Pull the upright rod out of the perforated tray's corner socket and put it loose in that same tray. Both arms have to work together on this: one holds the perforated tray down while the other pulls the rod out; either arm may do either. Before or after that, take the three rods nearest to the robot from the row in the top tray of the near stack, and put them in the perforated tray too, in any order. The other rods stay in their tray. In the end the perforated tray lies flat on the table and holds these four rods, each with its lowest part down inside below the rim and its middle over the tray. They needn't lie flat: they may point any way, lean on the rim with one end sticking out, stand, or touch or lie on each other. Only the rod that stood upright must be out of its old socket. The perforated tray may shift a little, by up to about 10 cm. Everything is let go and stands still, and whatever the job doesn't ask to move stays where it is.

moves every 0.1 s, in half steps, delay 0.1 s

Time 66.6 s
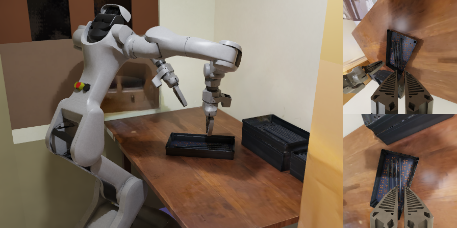C520 R547693702499599517514517402019e550583604 L520671750550578462491549587022e401583782 E500544

done
